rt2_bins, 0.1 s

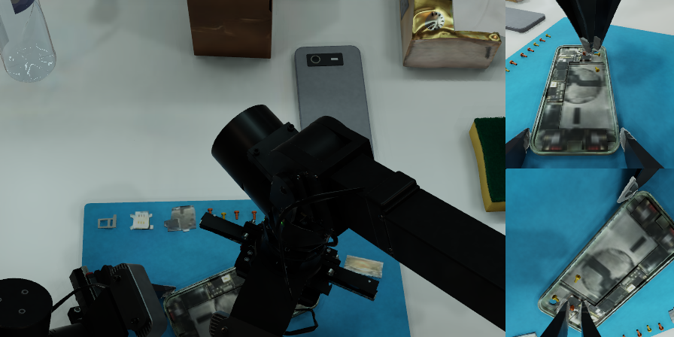R 305 -45 44, -3 8 -100, 41 91 6, 10. L 275 52 12, 38 -83 -41, -91 -41 0, 73. Camera 3 0 860, 47 -2 -88, -1 -100 2

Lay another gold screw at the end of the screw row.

0 126 129 128 129 129 125 225 128 128 128 128 128 128 73
